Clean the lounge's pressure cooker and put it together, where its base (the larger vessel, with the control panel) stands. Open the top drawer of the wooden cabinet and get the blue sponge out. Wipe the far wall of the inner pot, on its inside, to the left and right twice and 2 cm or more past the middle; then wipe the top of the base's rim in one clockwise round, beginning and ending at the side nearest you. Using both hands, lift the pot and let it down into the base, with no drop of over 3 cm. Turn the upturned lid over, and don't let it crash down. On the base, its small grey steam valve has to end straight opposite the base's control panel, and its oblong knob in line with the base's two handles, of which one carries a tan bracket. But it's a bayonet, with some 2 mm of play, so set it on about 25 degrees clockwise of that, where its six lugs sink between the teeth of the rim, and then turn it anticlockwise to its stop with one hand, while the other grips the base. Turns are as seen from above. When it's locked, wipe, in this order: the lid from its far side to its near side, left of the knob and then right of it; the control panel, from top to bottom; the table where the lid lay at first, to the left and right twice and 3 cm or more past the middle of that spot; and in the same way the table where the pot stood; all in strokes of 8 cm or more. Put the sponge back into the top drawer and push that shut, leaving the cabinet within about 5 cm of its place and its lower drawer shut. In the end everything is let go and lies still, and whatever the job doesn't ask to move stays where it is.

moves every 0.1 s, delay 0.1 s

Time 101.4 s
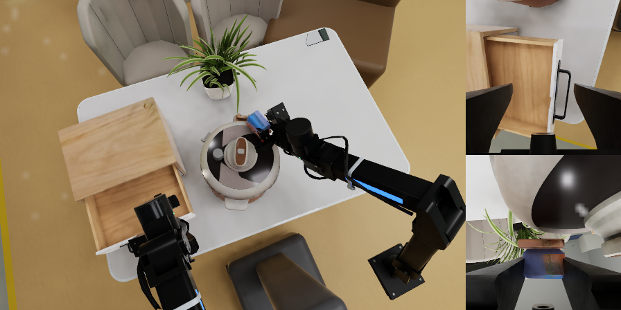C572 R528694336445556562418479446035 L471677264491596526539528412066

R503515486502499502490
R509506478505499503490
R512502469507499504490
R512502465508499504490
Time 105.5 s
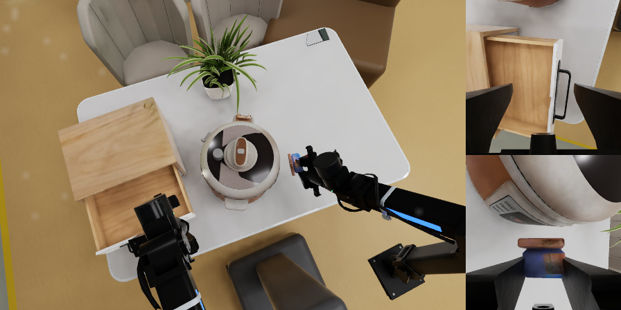C572 R559715309462580547482444581035 L471677264491596526539528412066

R487515497471519513490
R481509498477515510490
R477504500487509505490
R476503500494504501490
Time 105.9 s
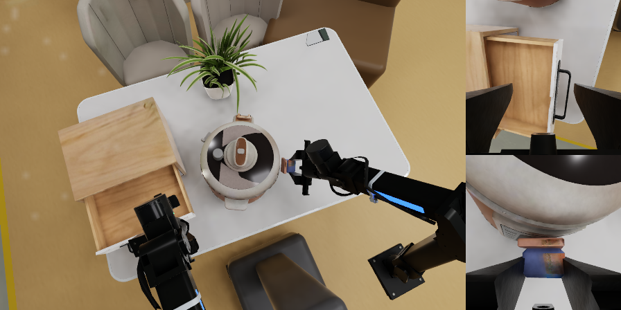C572 R553719309456585529508472596035 L471677264491596526539528412066

R485515499497502499490
R490525499
R489532498499498504490
R488536498500498505490
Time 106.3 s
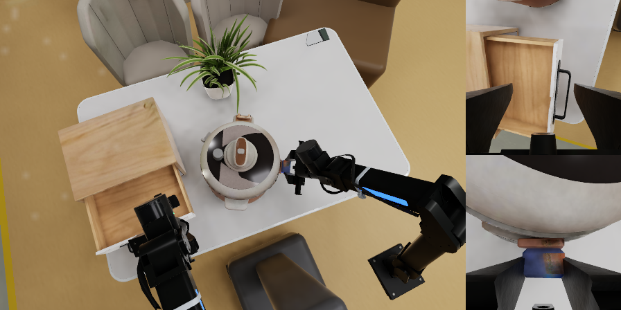C572 R551726310461588528512474596035 L471677264491596526539528412066

R487537498500497505490
R487535499500497505490
R487532499500497505490
R488529499500497506490
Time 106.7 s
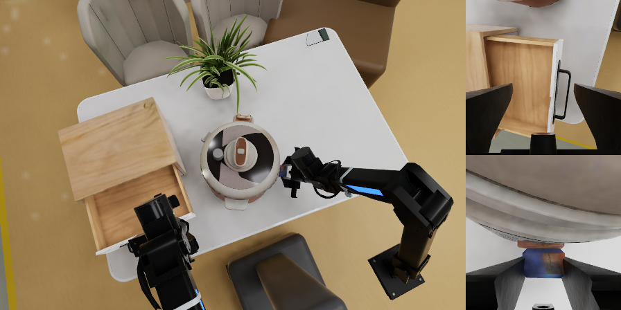C572 R551742309462588528512474596035 L471677264491596526539528412066

R488516499500497506490
R488503498500497505490
R502496497500497505490
R517494496500497504490
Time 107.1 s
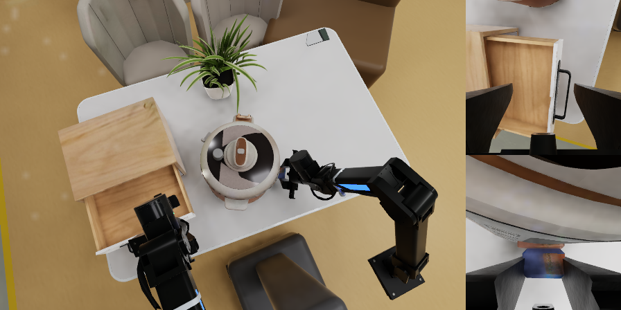C572 R551748309460587528512474596035 L471677264491596526539528412066

R530493499504491500490
R538496504510486495490
R531499506511484493490
R524500508511485493490
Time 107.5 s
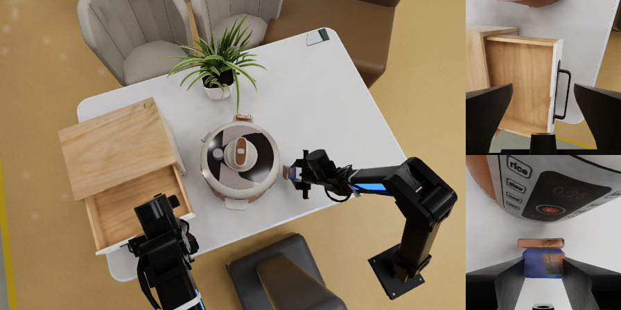C572 R562745309457585529501468595035 L471677264491596526539528412066

R531500518517480491490
R542501529522476488490
R549502539526473485490
R552503544528472483490
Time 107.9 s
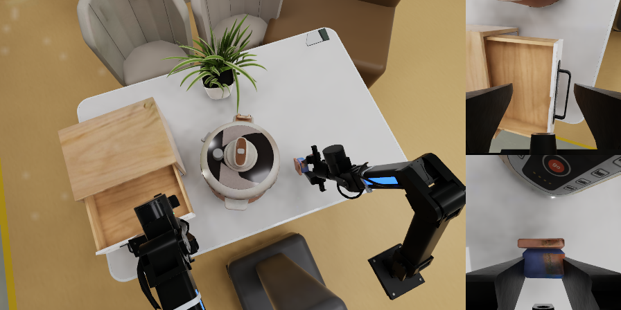C572 R575745317459583537473450582035 L471677264491596526539528412066

R551505543528471481490
R551504546528472481490
R550503547529473480490
R550504546529473479490
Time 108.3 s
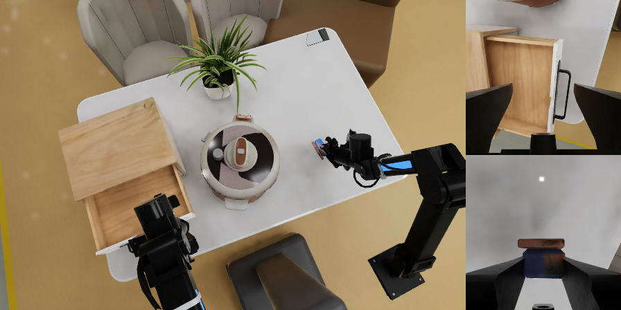C572 R596746334462577551438438548035 L471677264491596526539528412066

R549504544530473478490
R549503543531474477490
R548505542531475477490
R547506542531476476490
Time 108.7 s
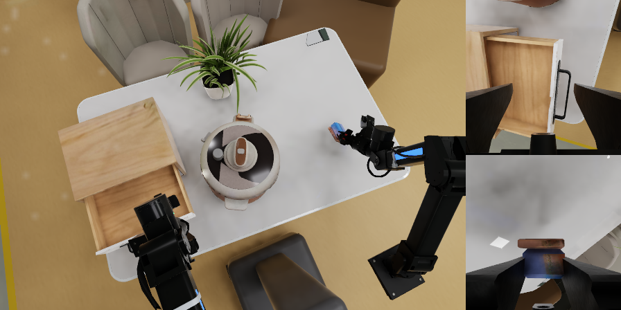C572 R616748350464566566414449503035 L471677264491596526539528412066

R547510541530477475490
R547513540529479474490
R538515531522483478490
R529515523515487482490
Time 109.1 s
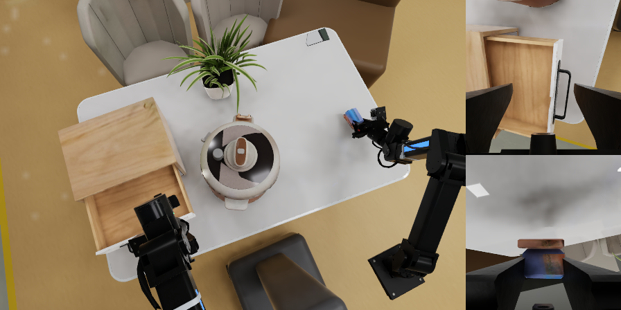C572 R636752366464552578407483467035 L471677264491596526539528412066

R513510511507492490490
R503507501502496496490
R497505498
R498504498
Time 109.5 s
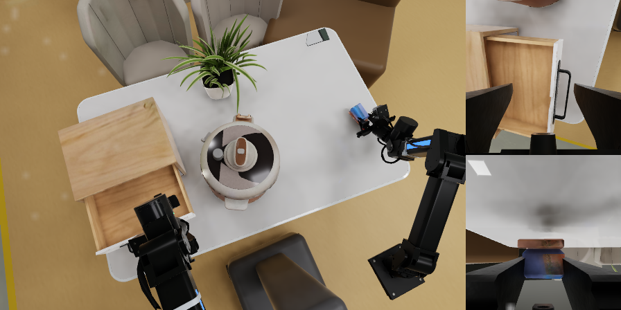C572 R642755371464549579409499459035 L471677264491596526539528412066

R498504498
R498504499
R499503499
hold
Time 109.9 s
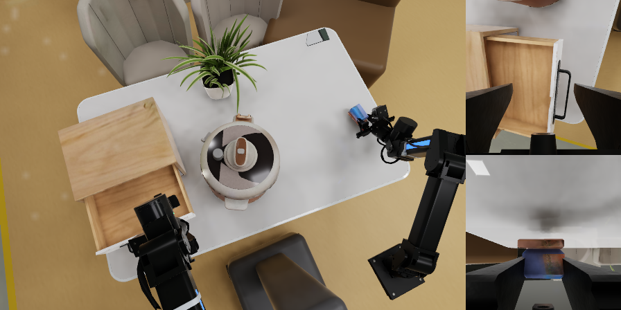C572 R641755370463549579409499458035 L471677264491596526539528412066

hold
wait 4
R500506500
R500512500
R500516500
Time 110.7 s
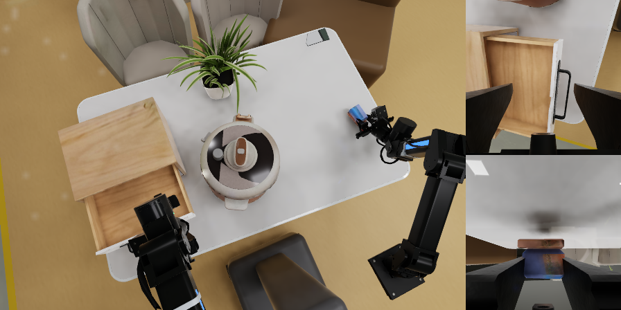C572 R641757370462549579409498458035 L471677264491596526539528412066

R500515501
R488507497
R475503491
R456503483
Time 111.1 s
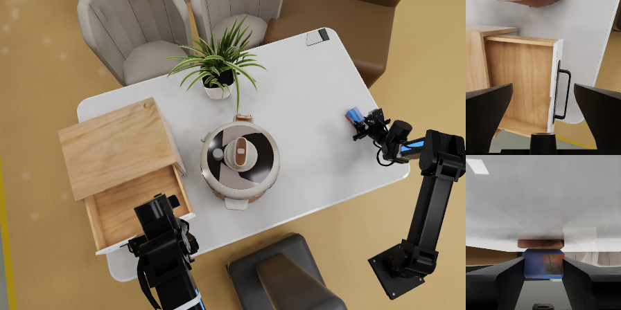C572 R639761370463548579409500458035 L471677264491596526539528412066

R445503478
R441504475
R443504475497501501490
R454504478497502501490
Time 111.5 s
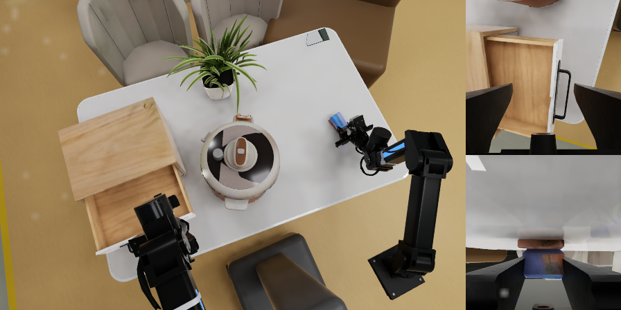C572 R619761363462547580410501457035 L471677264491596526539528412066

R463504482497502501490
R482504489497502501490
R494503494497502501490
R516503502498502500490
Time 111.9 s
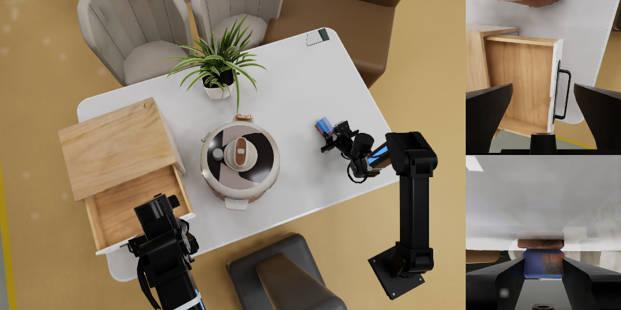C572 R606761359462547579410500457035 L471677264491596526539528412066

R531503509
R549502517
R561504520497502499490
R562504519
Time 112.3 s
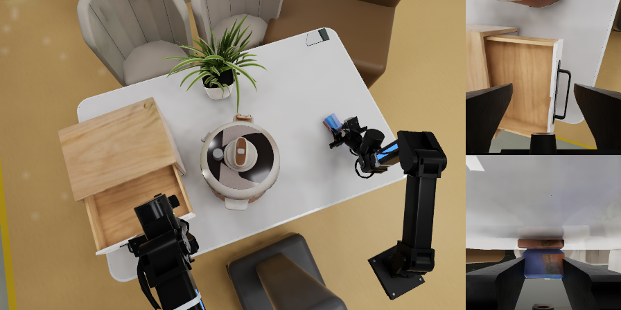C572 R619761364462547580409499457035 L471677264491596526539528412066

R559504519
R547505515
R537505511
R518505504
